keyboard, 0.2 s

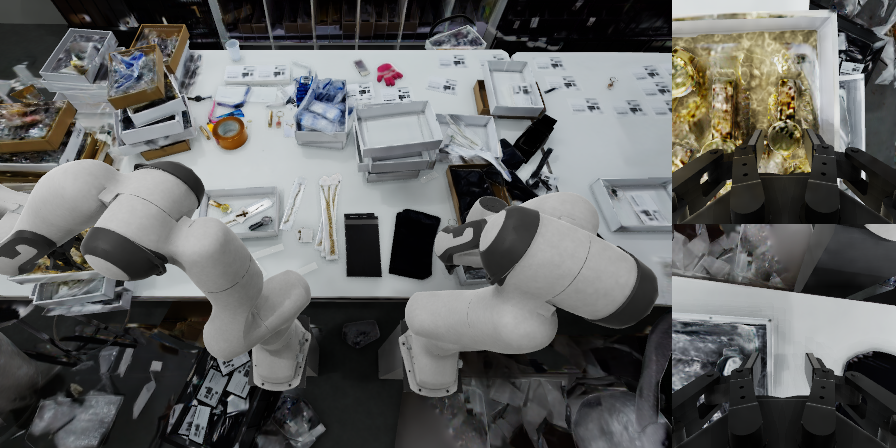R 393 1065 375, 1 98 -18, -99 -1 -12, 43. L -744 909 355, 2 100 -6, 4 -6 -100, 40. Camera 1113, -1 89 45, 100 1 0

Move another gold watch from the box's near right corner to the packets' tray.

R> d1 L> r1 x4
